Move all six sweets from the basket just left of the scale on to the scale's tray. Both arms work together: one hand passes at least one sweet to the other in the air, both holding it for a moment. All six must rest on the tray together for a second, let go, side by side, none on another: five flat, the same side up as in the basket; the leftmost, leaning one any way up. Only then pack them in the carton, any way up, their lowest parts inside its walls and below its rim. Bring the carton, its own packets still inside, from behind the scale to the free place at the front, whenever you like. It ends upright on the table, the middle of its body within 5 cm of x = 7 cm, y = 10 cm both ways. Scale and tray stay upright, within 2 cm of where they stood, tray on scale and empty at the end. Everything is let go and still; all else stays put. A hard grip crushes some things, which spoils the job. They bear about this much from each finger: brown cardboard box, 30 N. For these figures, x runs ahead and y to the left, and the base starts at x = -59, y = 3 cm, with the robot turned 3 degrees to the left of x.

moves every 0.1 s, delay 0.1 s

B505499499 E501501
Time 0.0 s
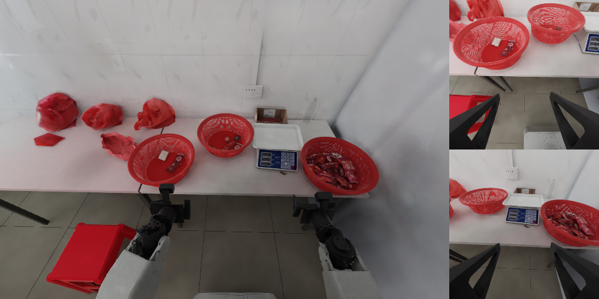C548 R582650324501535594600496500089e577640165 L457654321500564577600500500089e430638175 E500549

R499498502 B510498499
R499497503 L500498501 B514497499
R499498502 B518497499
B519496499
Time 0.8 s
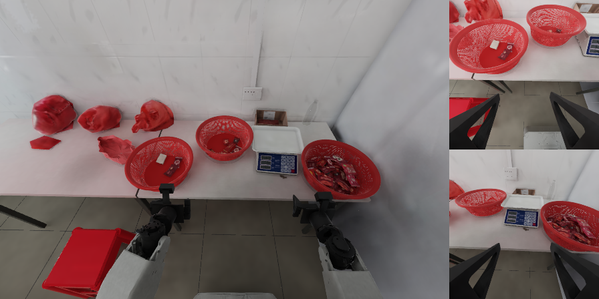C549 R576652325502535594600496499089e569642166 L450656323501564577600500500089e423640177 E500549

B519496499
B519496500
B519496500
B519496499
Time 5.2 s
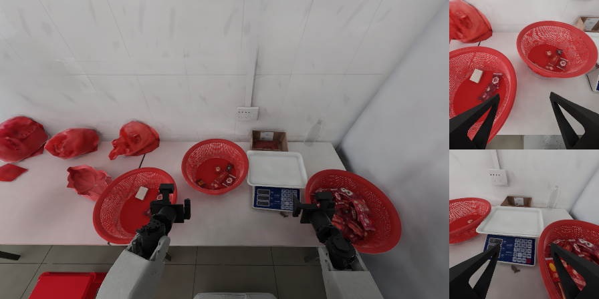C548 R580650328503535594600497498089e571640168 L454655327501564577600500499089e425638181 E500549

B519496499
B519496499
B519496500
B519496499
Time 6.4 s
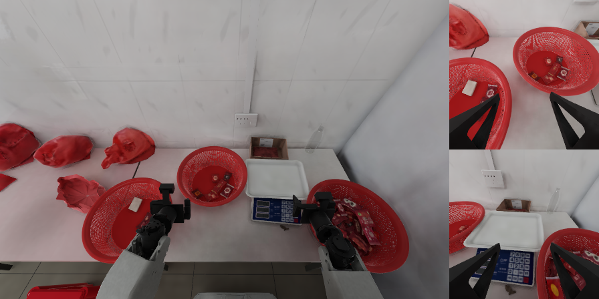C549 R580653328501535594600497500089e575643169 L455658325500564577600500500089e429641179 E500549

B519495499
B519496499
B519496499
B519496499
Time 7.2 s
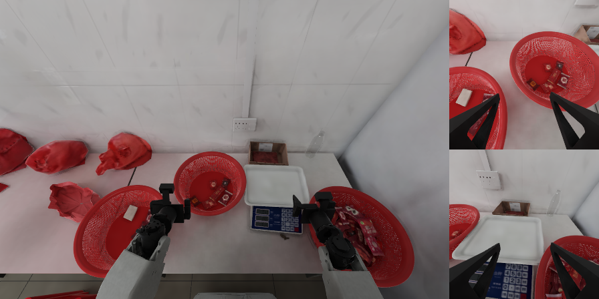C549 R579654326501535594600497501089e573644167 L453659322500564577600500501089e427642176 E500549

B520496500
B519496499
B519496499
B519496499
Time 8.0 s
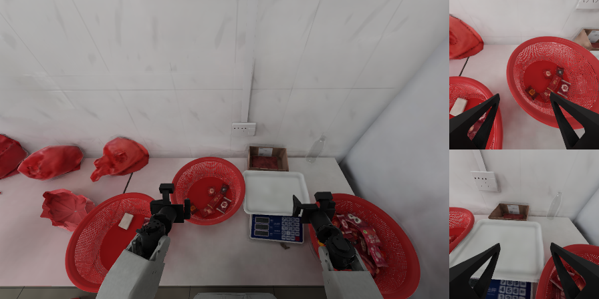C549 R580654324502535594600497500089e573644165 L454658322501564577600500500089e427642176 E500549

hold
hold
hold
L507507503498504501460
L513514506496508501460
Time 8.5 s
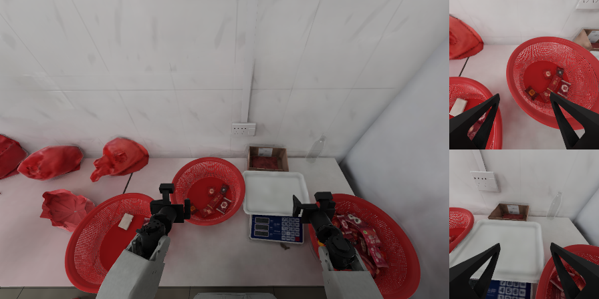C549 R580654324502535594600497500089e573644165 L454659322501564577600499499082e426642177 E500549

L518519510495512501475e466494527
L517521514494513502500e458491535
L519522516494515503500e457490542
L516519518495515504500
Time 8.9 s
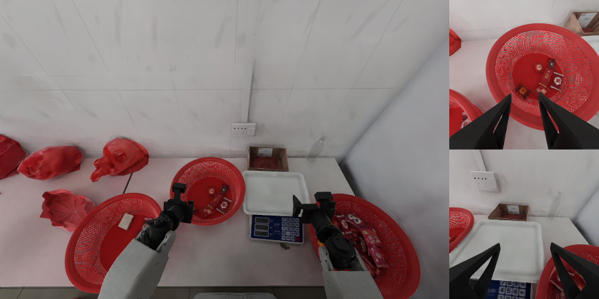C549 R580654324502535594600497500089e573644165 L464668324513570570598499483048e417640186 E500549

L517518518495514504500
L519519517495512504500
L521518518495512503500e478490547
L521518518495513503500e475486551
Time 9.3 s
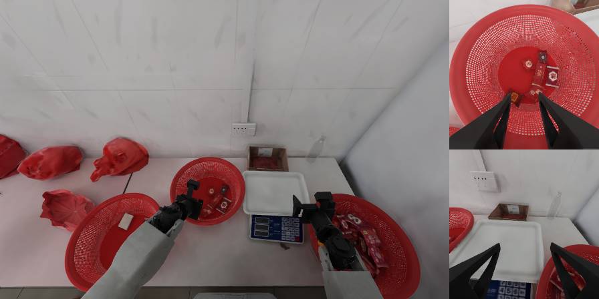C549 R580654324502535594600497500089e573644165 L473677329523576560593500464048e408638202 E500549

L518518520495514504500e476484555
L514517524496513505500e484486554
L512511519497510503500e488488543
L512511515497509503500e490488538
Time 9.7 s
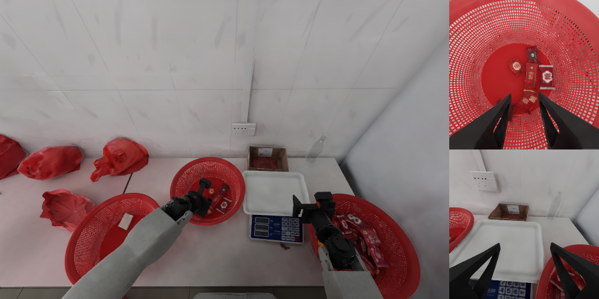C549 R580654324502535594600497500089e573644165 L481684333530581550586500449048e402634218 E500549

L507510514498508503500
L504507514499506502500
L504507510499505502500
L504507506e493490519
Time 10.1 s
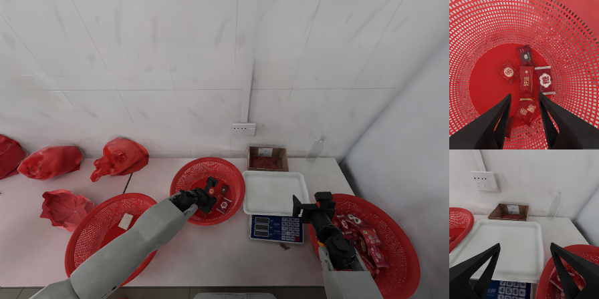C549 R580654324502535594600497500089e573644165 L485689337533584543580500440048e400631229 E500549

L502507503e492490515
L497505505
L493503509
L498506504
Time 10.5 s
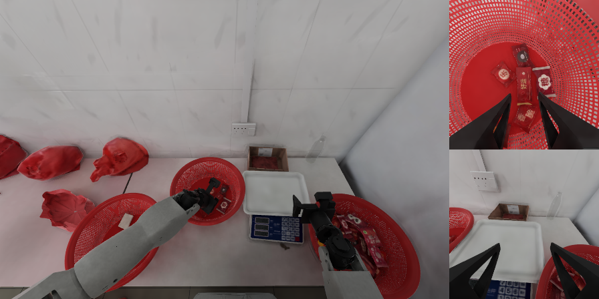C549 R580654324502535594600497500089e573644165 L487692337533585542579499438048e398629234 E500549

L501507501e495493509
L501505500e492490511
L499499503
L494495508
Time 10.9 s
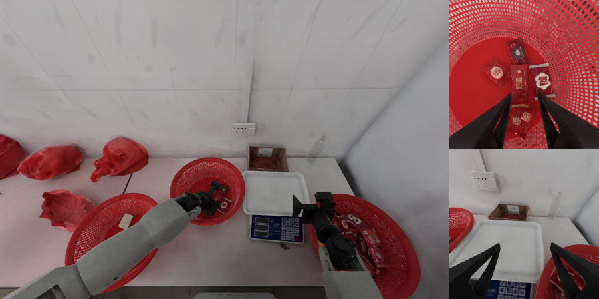C549 R580654324502535594600497500089e573644165 L488696336534585540578498438048e398628236 E500549

L497497505
hold
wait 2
L499503500
L498506499
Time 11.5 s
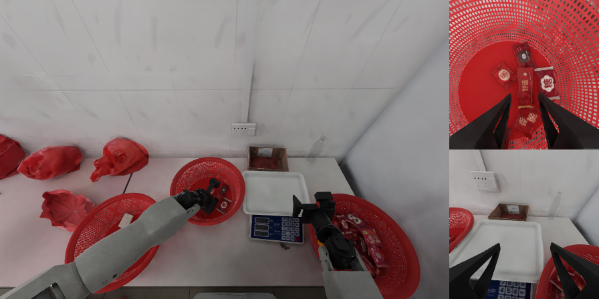C549 R580654324502535594600497500089e573644165 L487694338533584542579500438048e397627237 E500549

L498507499
L498508499e494493506
L498507499e493491508
L497504502
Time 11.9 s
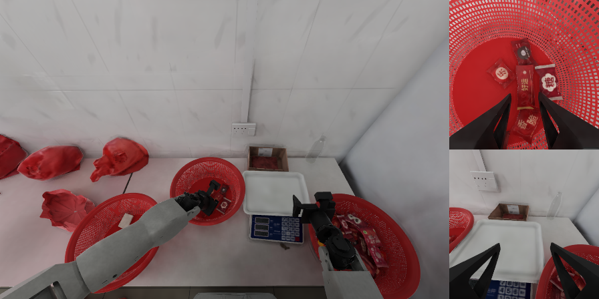C549 R580654324502535594600497500089e573644165 L487698336534585541578499438048e396626237 E500549

L495502507
L499503503
L500505500
L501506500e498495506
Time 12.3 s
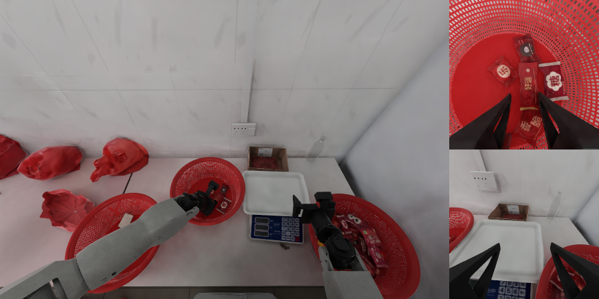C549 R580654324502535594600497500089e573644165 L485700338533585542579500438048e396625239 E500549

L501505499e496494507
L501502501
L497500506
L498501504
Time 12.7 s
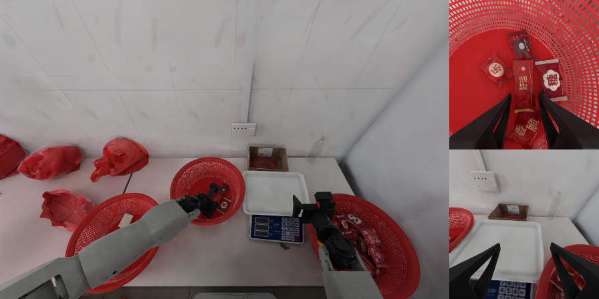C549 R580654324502535594600497500089e573644165 L487702337533585541578499438048e395624240 E500549

L500502501
L501501500
L500501500e497495505
L500502500e496494506
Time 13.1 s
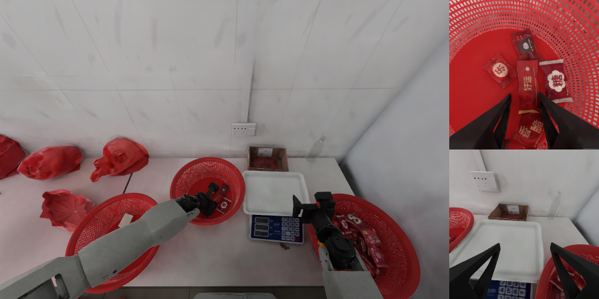C549 R580654324502535594600497500089e573644165 L486703338533585542579500438048e395624241 E500549

L500500500
L500500500
L501500498
L502501498
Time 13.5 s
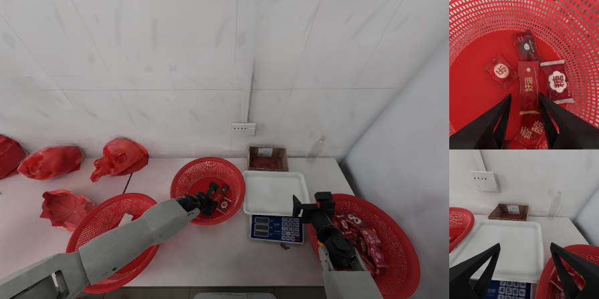C549 R580654324502535594600497500089e573644165 L486703338532584543579501438048e395623243 E500549

L502501498500500500472
L502500498500500500472
L501500499500500499485
L501500499499500499493
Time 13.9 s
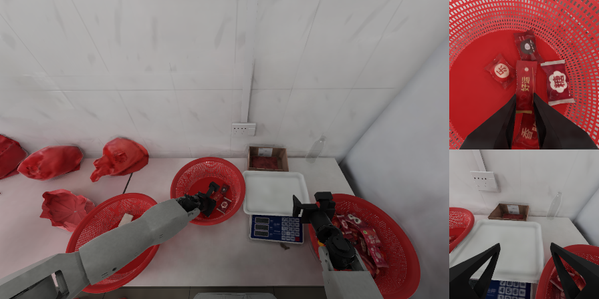C549 R580654324502535594600497500089e573644165 L486703338532584543579501438027e395623243 E500549

L501500500500500500494
L501500499500500500495
L500500500500500500495
L500500500500500500505
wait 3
R497501501499495500465 L501491499
